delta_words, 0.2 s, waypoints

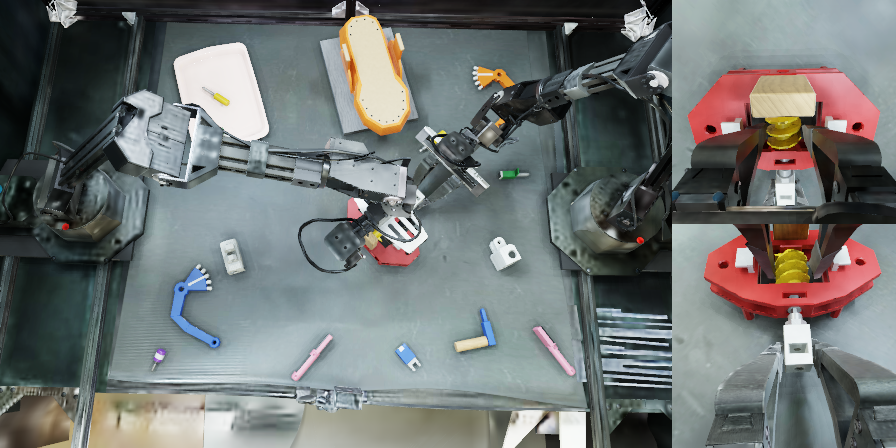R 153 905 310, -64 52 -57, -67 -2 74, 20. L 95 894 258, 1 100 2, -65 -1 76, 30. Camera 937, 1 96 28, 100 -1 0

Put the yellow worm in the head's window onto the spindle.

R left 9 up 2 near 5 tipaway 0 close 20 L up 1 away 2 tipaway 0 close 30
